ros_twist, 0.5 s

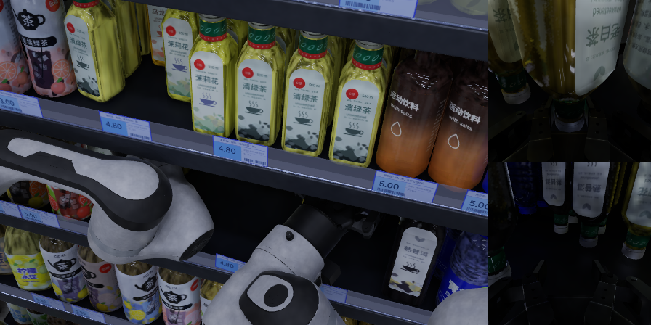R 552 -270 168, 88 -41 26, 43 90 -4, 56. L 600 192 179, 59 75 30, -79 61 5, 35. Camera -116 -291 809, 68 21 -70, 30 -95 0

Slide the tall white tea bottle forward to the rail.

right_twist: {linear: {x: 0.077, y: 0.004, z: -0.005}, angular: {x: 0.01, y: -0.02, z: 0.20}}
right_gripper: {position: 0.056}
left_twist: {linear: {x: -0.060, y: -0.074, z: 0.003}, angular: {x: -0.01, y: -0.01, z: -0.21}}
left_gripper: {position: 0.000}
